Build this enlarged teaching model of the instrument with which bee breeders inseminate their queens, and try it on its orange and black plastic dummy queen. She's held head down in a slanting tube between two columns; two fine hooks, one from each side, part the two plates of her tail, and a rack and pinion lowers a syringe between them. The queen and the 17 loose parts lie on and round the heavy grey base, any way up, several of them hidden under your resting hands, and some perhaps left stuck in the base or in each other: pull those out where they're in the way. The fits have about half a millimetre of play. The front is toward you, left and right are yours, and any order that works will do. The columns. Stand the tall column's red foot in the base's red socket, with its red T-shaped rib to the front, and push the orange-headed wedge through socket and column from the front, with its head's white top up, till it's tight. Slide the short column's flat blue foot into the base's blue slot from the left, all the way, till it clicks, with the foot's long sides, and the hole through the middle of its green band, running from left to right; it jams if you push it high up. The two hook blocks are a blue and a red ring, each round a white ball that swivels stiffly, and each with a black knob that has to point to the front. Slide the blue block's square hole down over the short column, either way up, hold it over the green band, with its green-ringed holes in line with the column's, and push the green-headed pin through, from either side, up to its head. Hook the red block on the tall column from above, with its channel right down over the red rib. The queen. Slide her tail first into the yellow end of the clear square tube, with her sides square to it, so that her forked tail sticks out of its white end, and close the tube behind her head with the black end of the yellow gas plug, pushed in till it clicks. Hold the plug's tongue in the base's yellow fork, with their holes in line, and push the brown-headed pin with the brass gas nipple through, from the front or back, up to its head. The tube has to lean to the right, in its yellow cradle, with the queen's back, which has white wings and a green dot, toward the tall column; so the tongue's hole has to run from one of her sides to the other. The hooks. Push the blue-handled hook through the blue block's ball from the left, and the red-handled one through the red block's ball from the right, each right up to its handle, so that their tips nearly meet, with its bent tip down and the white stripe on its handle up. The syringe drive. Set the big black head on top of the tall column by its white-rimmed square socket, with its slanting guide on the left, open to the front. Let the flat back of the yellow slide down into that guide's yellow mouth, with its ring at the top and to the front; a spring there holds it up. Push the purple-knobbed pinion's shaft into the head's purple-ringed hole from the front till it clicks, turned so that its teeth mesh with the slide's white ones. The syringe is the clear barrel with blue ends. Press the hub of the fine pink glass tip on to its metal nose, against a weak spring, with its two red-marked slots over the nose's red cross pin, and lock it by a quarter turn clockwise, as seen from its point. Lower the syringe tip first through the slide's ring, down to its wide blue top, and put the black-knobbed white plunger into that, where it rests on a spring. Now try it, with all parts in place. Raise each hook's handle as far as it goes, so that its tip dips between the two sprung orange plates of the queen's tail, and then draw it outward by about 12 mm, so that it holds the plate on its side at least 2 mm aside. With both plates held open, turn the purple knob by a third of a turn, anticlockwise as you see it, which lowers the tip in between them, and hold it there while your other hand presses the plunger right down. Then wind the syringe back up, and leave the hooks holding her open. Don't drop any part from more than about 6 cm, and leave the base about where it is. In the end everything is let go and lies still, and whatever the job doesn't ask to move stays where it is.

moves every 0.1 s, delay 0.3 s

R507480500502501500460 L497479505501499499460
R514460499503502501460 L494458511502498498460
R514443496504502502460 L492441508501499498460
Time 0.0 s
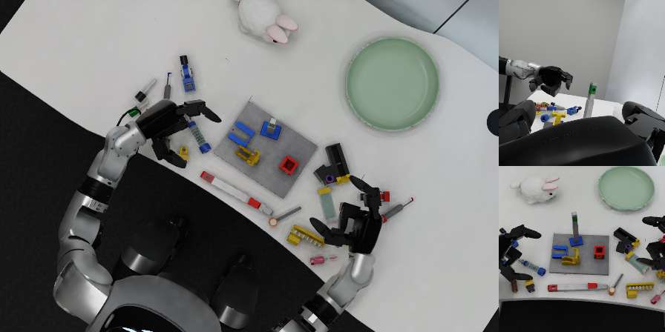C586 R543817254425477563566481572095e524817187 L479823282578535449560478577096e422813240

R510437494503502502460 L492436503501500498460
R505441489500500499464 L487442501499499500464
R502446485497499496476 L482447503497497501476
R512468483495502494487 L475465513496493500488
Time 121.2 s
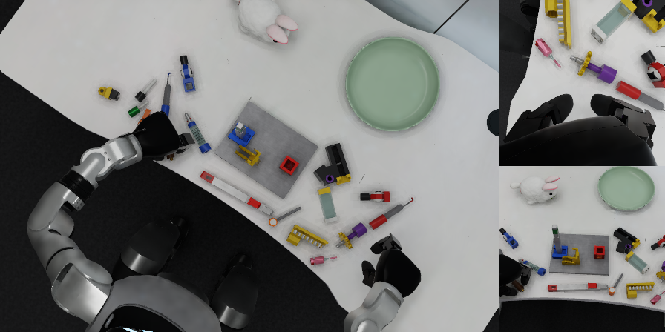C586 R564835225471594518551500586020e539800166 L461850280506599484594499533024e412805242

L500502499
L500502499
L500502499
L500502499
L500502499
L500502499
L500502499499500500477
L500502499499500500477
L501501499499500500486
L500501499499500500488
L500501499500500500488
L500501499500500500488
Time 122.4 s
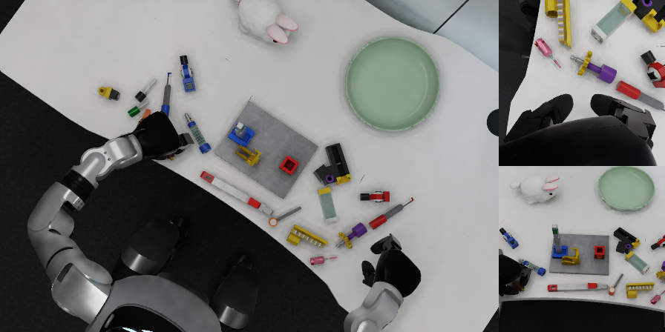C586 R564835225471594518551500586020e539800166 L461850280506599484594500534015e412805242

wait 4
L500492499
L500483499
L502482501500490499490
L504484507502479498490
L504489507502482498490
L502491508503490499490
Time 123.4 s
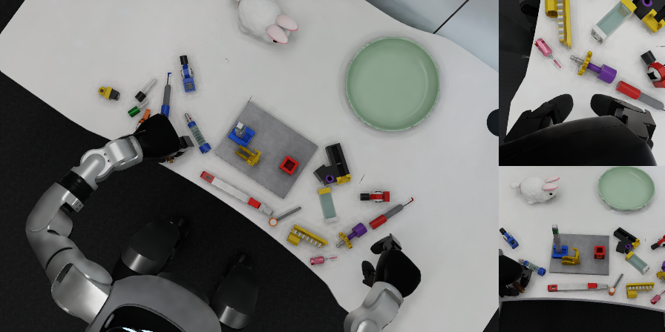C586 R564835225471594518551500586020e539800166 L461848279505598483594502535015e411806241

L499494507503497500490
L499496504
L500497503
L500497504
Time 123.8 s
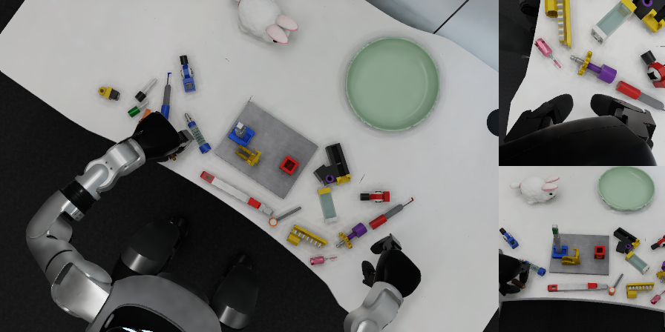C586 R564835225471594518551500586020e539800166 L462846280509598484587500550015e411807239

L500497503
L500498502
L500498502
hold
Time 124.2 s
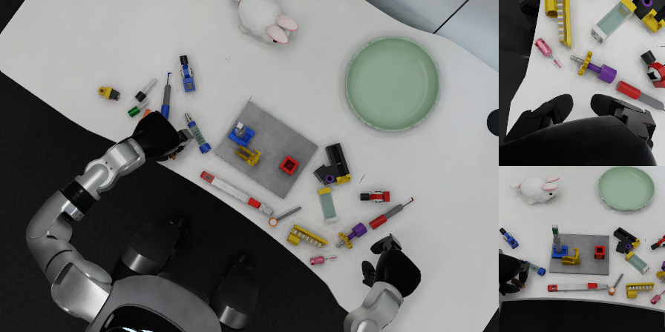C586 R564835225471594518551500586020e539800166 L462846280509599485587500550015e411807239

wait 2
L500503501500501500490
L500507500500502500490
L499508500
L499509498
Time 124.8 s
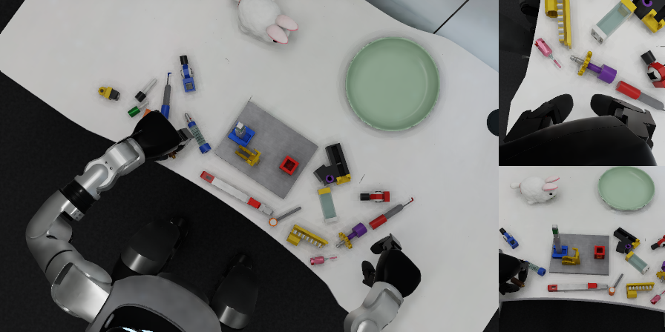C586 R564835225471594518551500586020e539800166 L462845280509599486587499550015e411807239

L500509498
L501508498
L501509498
L501509498
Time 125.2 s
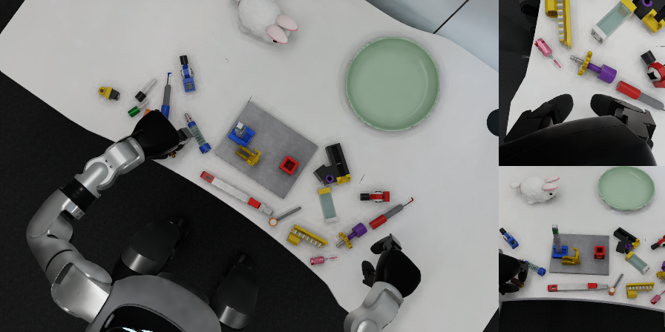C586 R564835225471594518551500586020e539800166 L461847281509599487587499549015e411807239

L501508498
L501505498
L501503498
L501503498
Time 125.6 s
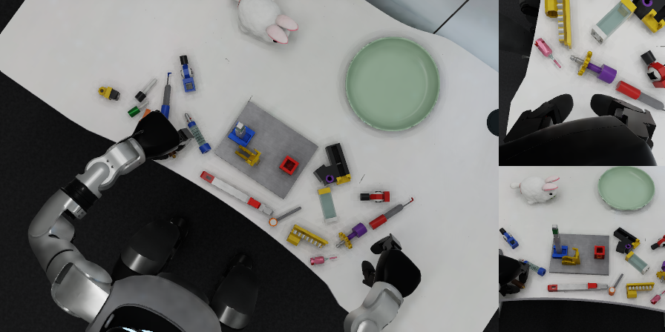C586 R564835225471594518551500586020e539800166 L461850281509599487587499549015e412808239

L501503498
L501502498
L500501498
hold
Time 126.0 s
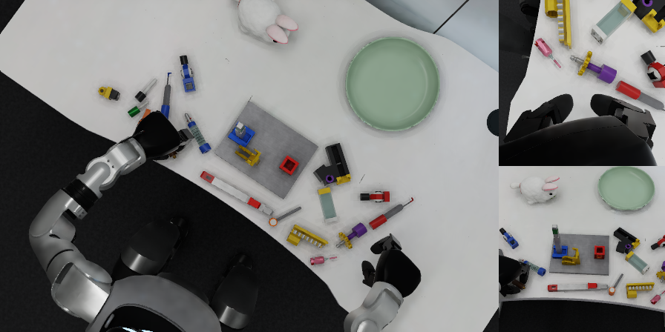C586 R564835225471594518551500586020e539800166 L462850281509599486587499548015e412808239

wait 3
L500501499499500500518
L500501499499500500518
L500501499499500500515
L499501500499500500510
L498501500499500501508
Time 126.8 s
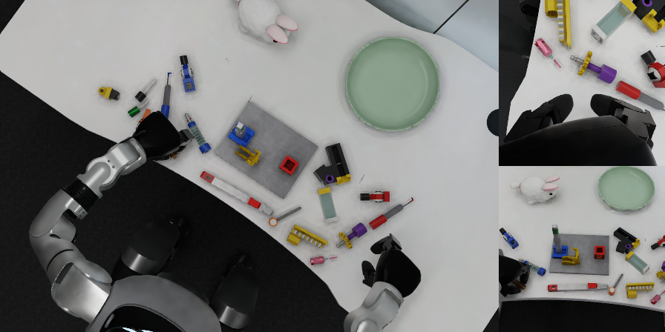C586 R564835225471594518551500586020e539800166 L462850281509599486588499548018e412808239

L498502499499500501508
L498502500499500501507
L498501500500500500507
L498501500500500500507
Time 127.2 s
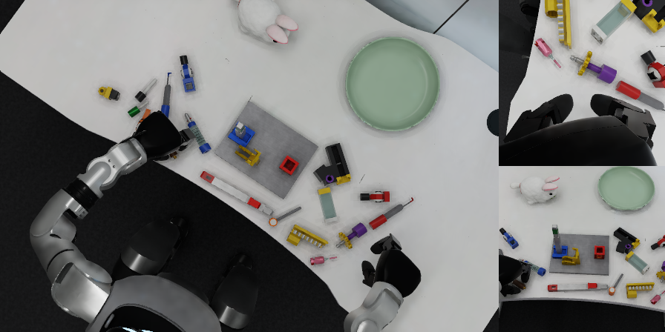C586 R564835225471594518551500586020e539800166 L462850281509599486588498548021e412808239

L498501500500499501506
L498501500500499501506
L498501500500499501506
L499501499500500500506
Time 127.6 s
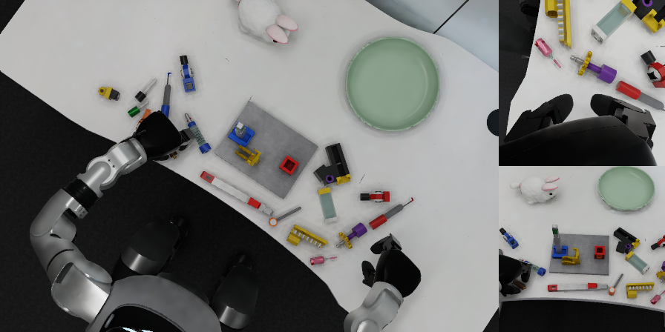C586 R564835225471594518551500586020e539800166 L462850281510599486588498547022e412808239

L499501499500500500506
L499494500500500500506
L499488502500500500506
L499482503500500500506
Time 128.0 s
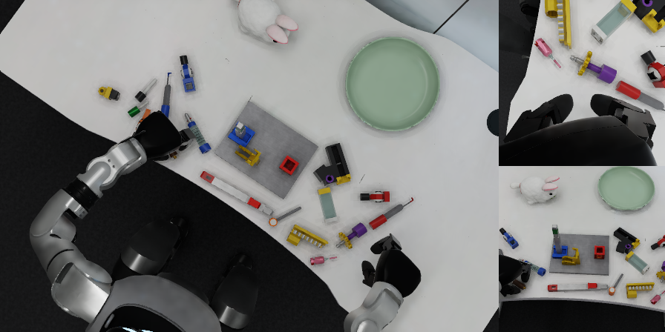C586 R564835225471594518551500586020e539800166 L462850281510599486588498548022e412808239

L502475505501500498506
L501477508502500496505
L499483509503500496505
L498488509503500496505
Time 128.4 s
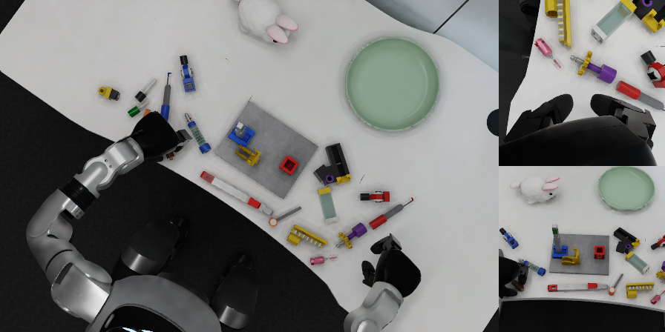C586 R564835225471594518551500586020e539800166 L459847280505598483588504548023e411807239

L498490509502500496505
L499490509502499496505
L499489509503499496500
L499489510503499496500
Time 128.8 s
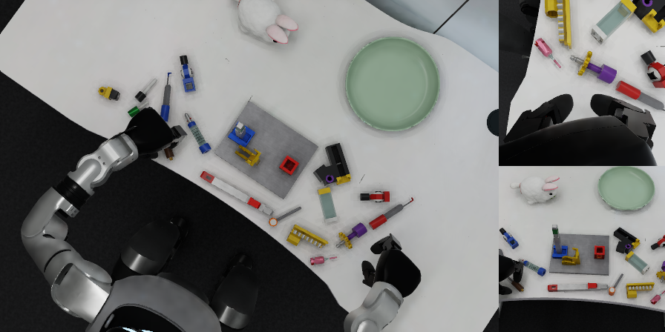C586 R564835225471594518551500586020e539800166 L457845282505598483587504549024e409805240

L500490509503500497500
L502491507503500497500
L505490506503501496500
L506490506503501496500
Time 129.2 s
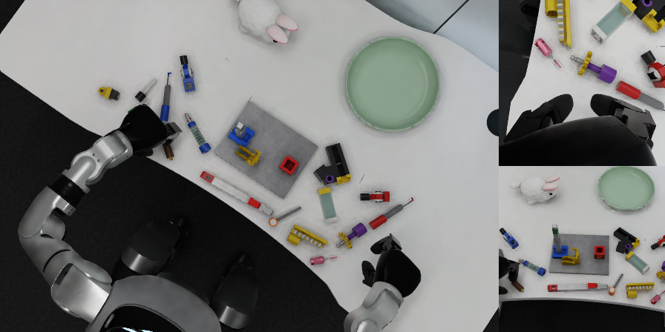C586 R564835225471594518551500586020e539800166 L454845283505598482586504550024e408804240

L506491506503501496500
L506491506503500496500
L505493505503500497500
L503495503
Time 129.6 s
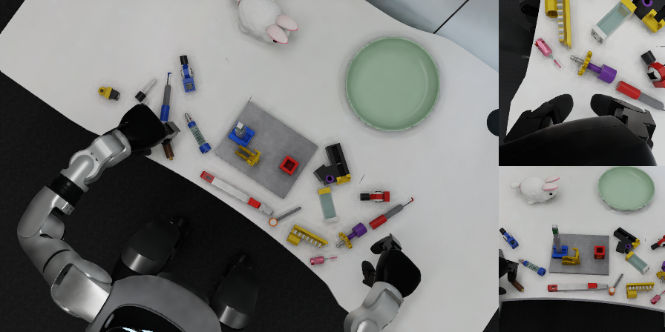C586 R564835225471594518551500586020e539800166 L455844283506598483587503550024e408804240

L503497502
L502498501
hold
hold
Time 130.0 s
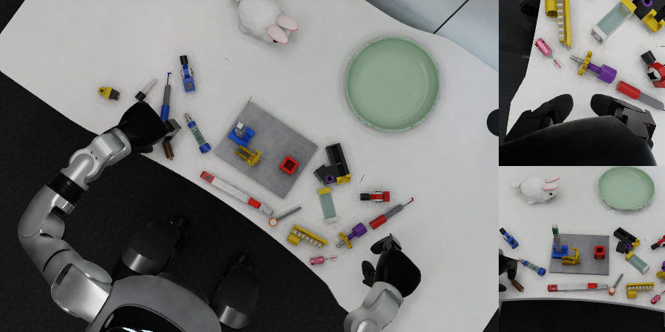C586 R564835225471594518551500586020e539800166 L455842284508598485587500550024e408804240

hold
L509503493500511500496
L518505486500521500500
L514507487499518501500
L504507491499509502500
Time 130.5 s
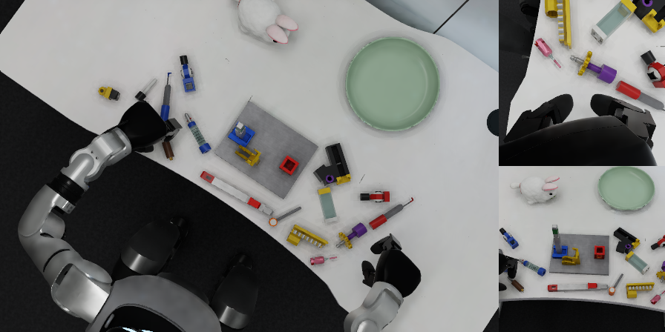C586 R564835225471594518551500586020e539800166 L457842284509599486588499548024e409804241

L499506495499502501500
L500503497
L499503498
L500503498
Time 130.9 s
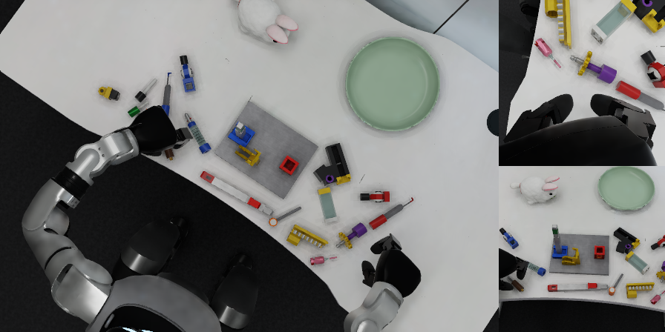C586 R564835225471594518551500586020e539800166 L460843281507599485594499533024e410803243

L499503498
L499502499
hold
hold
L500502500
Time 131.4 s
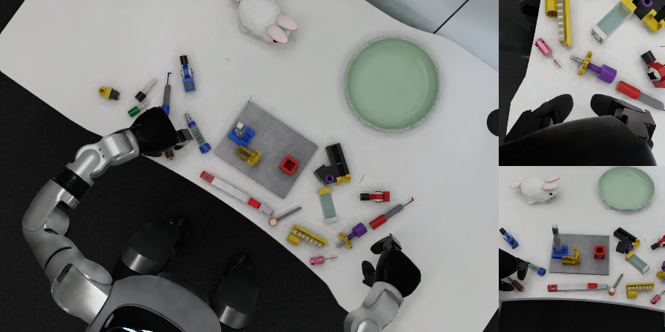C586 R564835225471594518551500586020e539800166 L460843281506599484594499533024e410803243

L500502500
L500506499
L501509498
L501507499
L500507499
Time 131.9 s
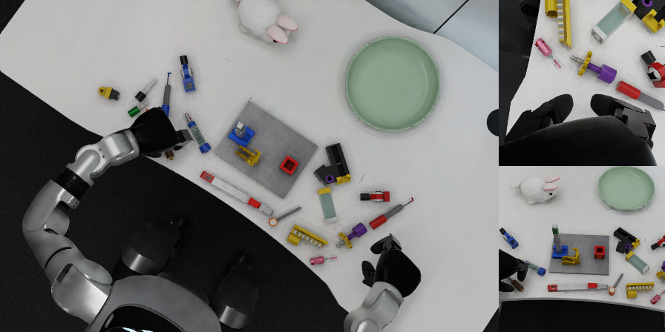C586 R564835225471594518551500586020e539800166 L460844281506598484594499533024e411804243

L500507499
L501508499
L500508499
L500508499
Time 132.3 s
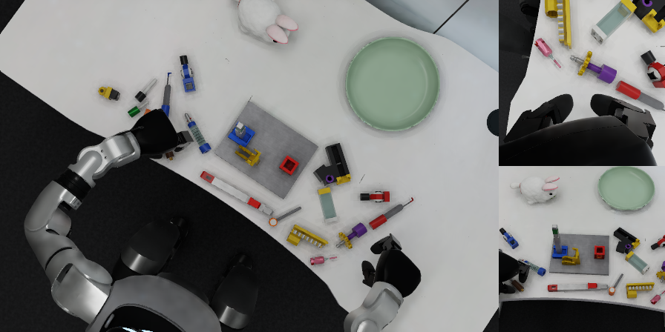C586 R564835225471594518551500586020e539800166 L460847280506599484594499533024e411805243

L501508499
L501505499
L501502500
L501502499
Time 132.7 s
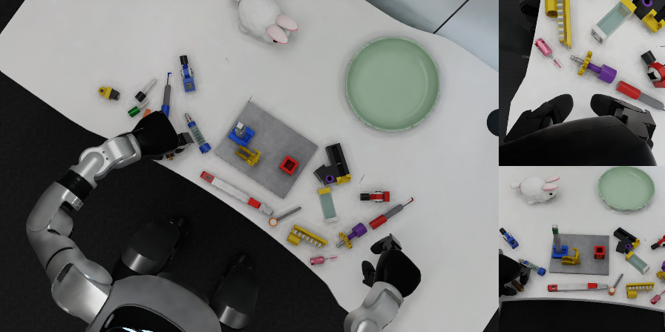C586 R564835225471594518551500586020e539800166 L460850280506598484594500533024e412805242

L501502499
L501502499
L501502499
L501502499
L501502499
L501502499
L501502499
L501502499
L501502499
L501502499
L501502499499500500477
L501502499500500500477
L502501499500500500486
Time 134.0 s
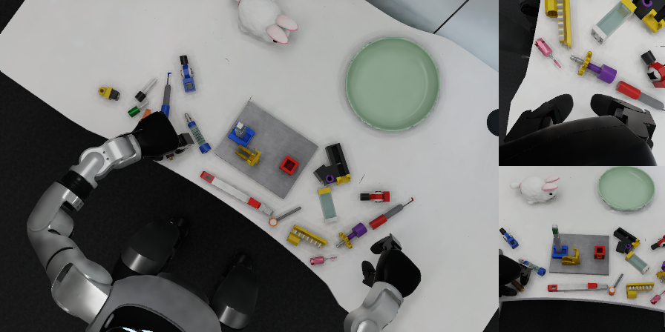C586 R564835225471594518551500586020e539800166 L460850280506598484594499533024e412805242

L502501500500500500488
L501500499499501500488
L500500499499501501488
hold
